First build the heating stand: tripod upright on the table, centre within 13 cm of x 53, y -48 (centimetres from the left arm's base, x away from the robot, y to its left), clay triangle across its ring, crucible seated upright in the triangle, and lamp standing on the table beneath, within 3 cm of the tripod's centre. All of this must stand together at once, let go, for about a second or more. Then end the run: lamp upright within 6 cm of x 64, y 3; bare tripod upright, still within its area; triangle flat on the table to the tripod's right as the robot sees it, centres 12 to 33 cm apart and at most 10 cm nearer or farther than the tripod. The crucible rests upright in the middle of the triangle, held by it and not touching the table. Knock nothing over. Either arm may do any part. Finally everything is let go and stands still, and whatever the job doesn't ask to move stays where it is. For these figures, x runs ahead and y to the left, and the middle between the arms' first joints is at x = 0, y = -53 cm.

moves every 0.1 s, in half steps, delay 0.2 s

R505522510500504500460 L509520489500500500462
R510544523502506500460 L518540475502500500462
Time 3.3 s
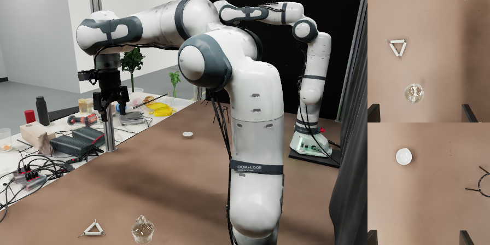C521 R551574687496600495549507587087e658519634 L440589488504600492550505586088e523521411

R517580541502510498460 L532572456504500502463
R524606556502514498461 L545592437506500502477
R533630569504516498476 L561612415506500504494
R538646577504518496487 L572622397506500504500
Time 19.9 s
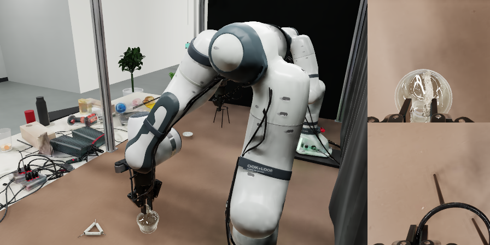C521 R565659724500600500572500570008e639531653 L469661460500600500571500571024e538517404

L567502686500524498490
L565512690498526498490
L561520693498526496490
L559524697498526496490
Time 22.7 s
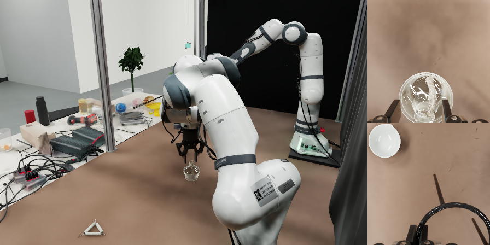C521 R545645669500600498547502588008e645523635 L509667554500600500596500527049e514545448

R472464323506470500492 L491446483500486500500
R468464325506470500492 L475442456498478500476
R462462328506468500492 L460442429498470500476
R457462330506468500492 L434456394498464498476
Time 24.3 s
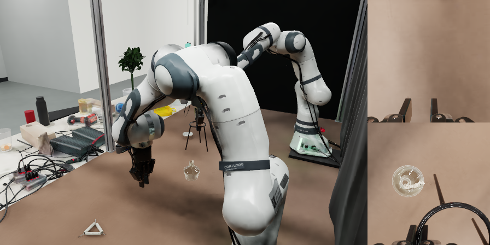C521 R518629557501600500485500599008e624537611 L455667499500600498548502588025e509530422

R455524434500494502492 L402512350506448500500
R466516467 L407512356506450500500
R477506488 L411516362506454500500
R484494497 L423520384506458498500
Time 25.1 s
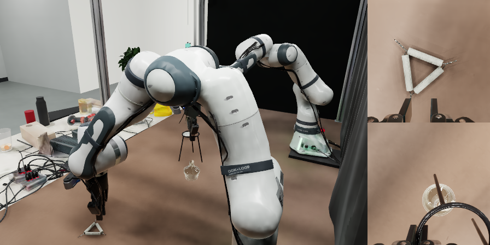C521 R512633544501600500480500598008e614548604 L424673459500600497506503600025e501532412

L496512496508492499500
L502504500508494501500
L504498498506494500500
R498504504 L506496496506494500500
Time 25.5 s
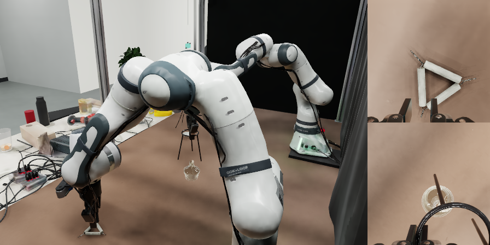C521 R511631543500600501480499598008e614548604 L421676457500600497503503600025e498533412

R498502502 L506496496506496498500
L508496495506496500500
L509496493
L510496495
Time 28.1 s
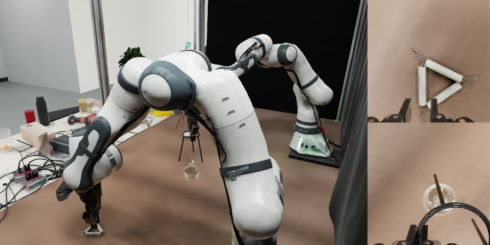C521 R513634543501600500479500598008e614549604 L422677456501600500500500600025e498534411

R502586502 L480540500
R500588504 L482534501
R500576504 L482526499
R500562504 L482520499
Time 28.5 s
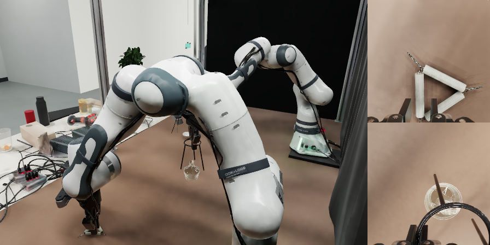C521 R514645542501600501479500598008e613550603 L421683456502600501499499600025e494537412

R500548502 L482514499
R498538502 L482508499
R498530502 L484508499
R500528502 L484506499
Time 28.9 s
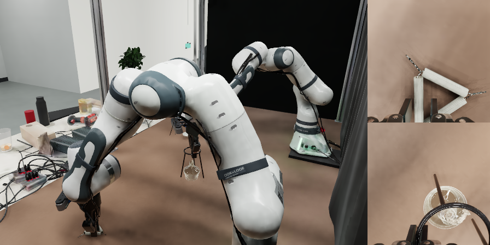C521 R514655542502600500479500598008e611553603 L421686456502600501499499600025e493538412

R500522502 L486506499
R500520502 L486506499
R500514502 L486506499
R500510502 L490506499
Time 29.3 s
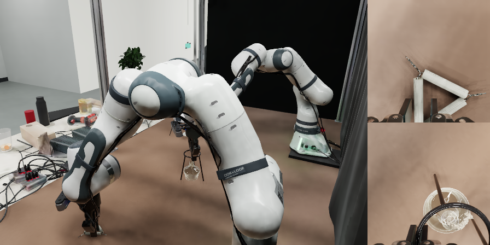C521 R514658542502600500479500598008e610554603 L420686456501600501499499600025e492539413

R500506502 L494504500496502500476
R500504502 L498500502498500500476
R502504504 L502498500498498500476
R502500504 L504496498498498500491
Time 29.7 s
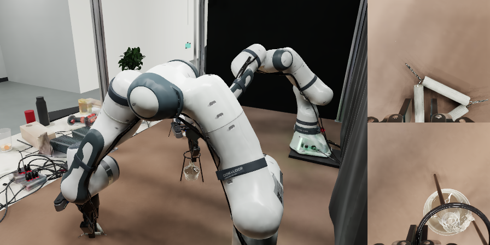C521 R514659542501600500479500598008e610555603 L418687456500600500501500600017e492539413

R504496504 L504496496498498498491
R504496506 L504498496498498498491
R504496506 L504498496
R504496504 L504498496
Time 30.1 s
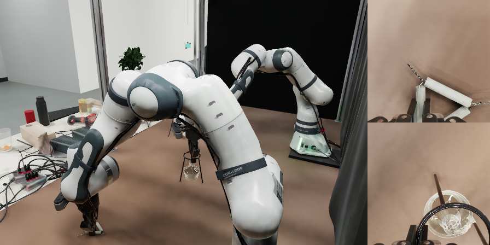C521 R513660542500600500480500598008e610554603 L418687457500600500501500600010e492540413

R504496502 L504498496
R502496498 L504498496
R500496498500500500527 L502498498
R500498498500500500527
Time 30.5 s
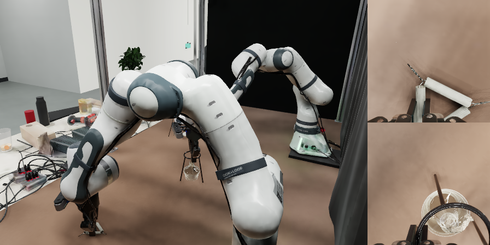C521 R514660543500600500480500598008e610554603 L418687456501600499500501600010e492540413

R500500498500500500527
R500502498500500498515
hold
R500504498
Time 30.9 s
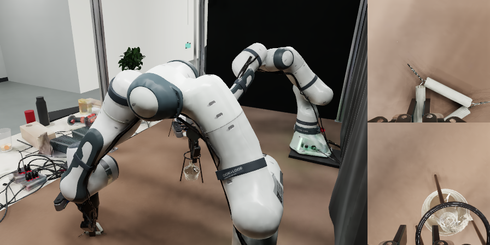C521 R514659543499600500480500598034e611553603 L419687456501600499500501600010e492540413

hold
hold
hold
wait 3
R496492498
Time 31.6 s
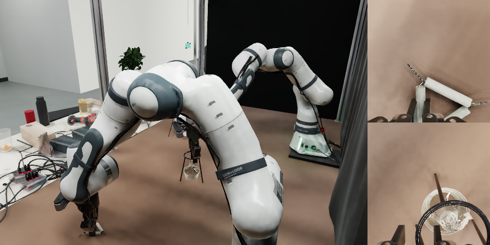C521 R514659543500600501480499598034e611553603 L419687456501600499500501600010e492540413

R496480498
R496462498
R498448500498502500500
R500444522498504500540
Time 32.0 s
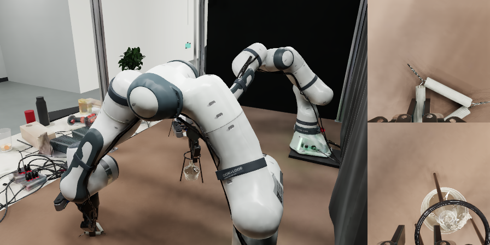C521 R514658543500600501480499598034e611553603 L419687456501600499500501600010e492540413

R504444544498508500540
R509456585498512500540
R513468619496514498540
R518486656496516498529
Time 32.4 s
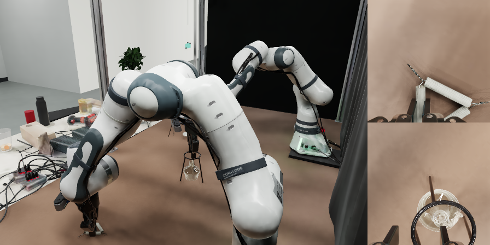C521 R511651547499600502483498599059e612551605 L419687456501600499500501600010e492540413

R520498674494516498516
R522508682492516499505
R524514680492516501500
R524516678492516501500
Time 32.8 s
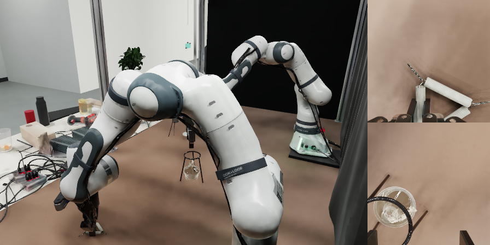C521 R510651568500600503492497600087e614546612 L419687456501600499500501600010e492540413

R524516672494516502500
R523516670494516502500
R521514668494516504500
R519514666492516503500
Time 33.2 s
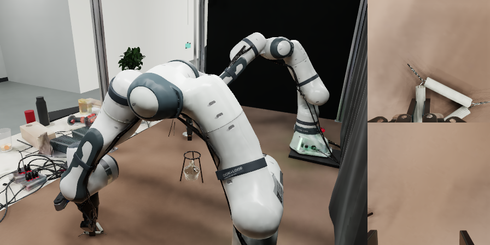C521 R510655601502600504503496600087e617541623 L418686456501600499500501600010e492540413

R517514668492516503500
R515514668492516503500
R511516665494516506500
R507522661494514506500
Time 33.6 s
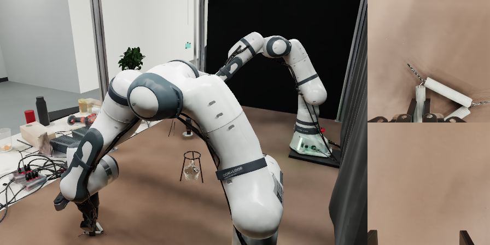C521 R511659629502600503513496599087e618541631 L418686456501600499500501600010e492540413

R504528657492514505500
R501540643492512505500
R494550632492512505500
R486558603492512505500
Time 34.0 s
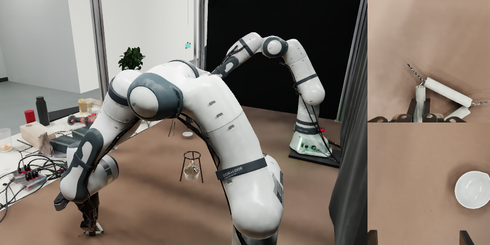C521 R513661653502600504521496598087e618541638 L419687456501600499500501600010e492540413

R482564581494510506500
R480562549493506507500
R480558526493502507500
R481538509493500507500
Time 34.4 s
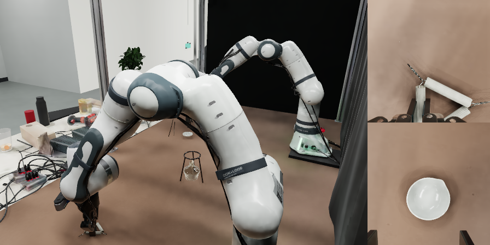C521 R514670672503600503528496596087e615547645 L419687456501600499500501600010e492540413

R484518501494500506500
R486504499494498506500
R488496499494498506500
R490496499494498506500
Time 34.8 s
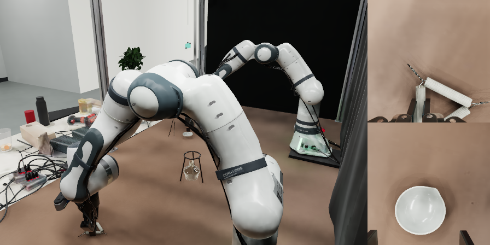C521 R513675673503600503529497596087e613550646 L419686456501600499500501600010e492540413

R494498498494498506500
R496500500496500504500
hold
hold
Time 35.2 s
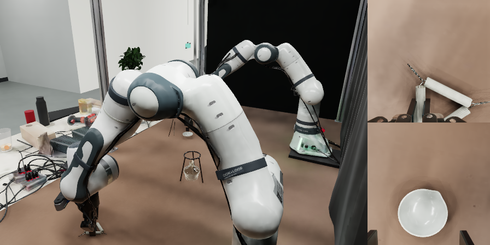C521 R512674673501600501528499596087e613550647 L419686456501600499500501600010e492540413

hold
hold
hold
R502502498
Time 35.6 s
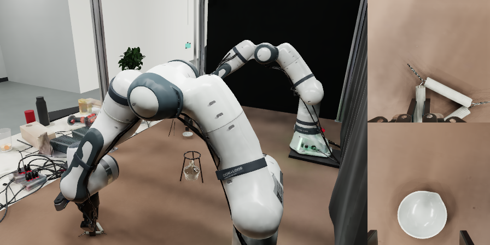C521 R512675673500600500529500596087e613551647 L419686456501600499500501600010e492539413

R502502498
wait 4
R496512502 L500490500
R490526505 L500480500
R485538507 L507462507
R483546509 L517448511
R483544511 L544436532
R483540511 L566430549
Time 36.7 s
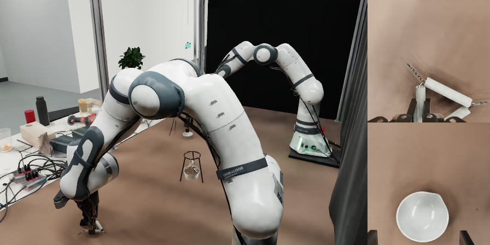C521 R512678673500600500529500596087e612552647 L418684457500600499501501600010e493538413

R483532511 L598428578
R485526509 L621430598
R487520509 L639436613500494498491
R487514509 L647442620500494498491
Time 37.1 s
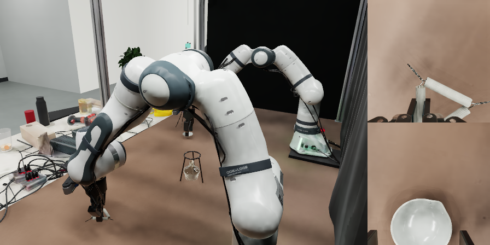C521 R511685673500600499529500596087e610556648 L429673467500600499503501600010e502532413

R489508509 L647446620500492498491
R489504509 L645448618500492498491
R489500509 L641448618500492498491
R489500509 L639448619500492496491
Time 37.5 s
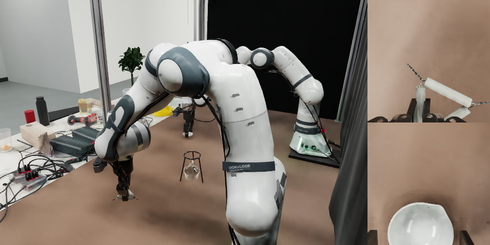C521 R511686673500600499529501596087e609557649 L450665486499600499503501600010e513526416

R489500507 L639448621500492496491
R491502507 L637448623500492496491
R496502504502498500460 L634448629502492496491
R498502502500498500460 L634448633502492496491
